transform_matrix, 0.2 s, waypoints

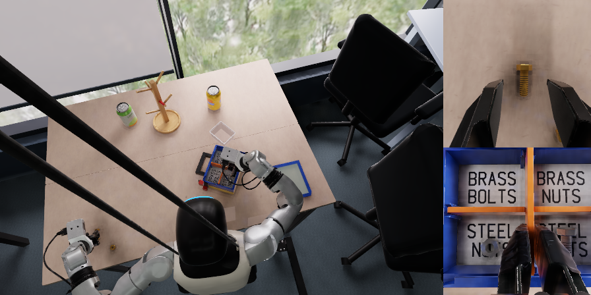R 321 -93 72, 23 52 -82, 91 -41 -1, 5. L 129 426 58, 55 13 -82, 22 -98 -1, 38. Camera -87 -39 1041, 46 -3 -89, -11 -99 -2
right matrix: 0.347 0.910 0.226 0.321 0.747 -0.414 0.521 -0.093 0.568 -0.012 -0.823 0.072; gripper: 0.005
left matrix: 0.806 0.215 0.551 0.129 0.174 -0.977 0.127 0.426 0.566 -0.007 -0.825 0.058; gripper: 0.038

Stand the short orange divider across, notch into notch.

right matrix: 0.333 0.914 0.231 0.321 0.744 -0.406 0.531 -0.092 0.579 -0.005 -0.815 0.063; gripper: 0.000
left matrix: 0.807 0.215 0.550 0.129 0.173 -0.977 0.127 0.426 0.564 -0.007 -0.825 0.058
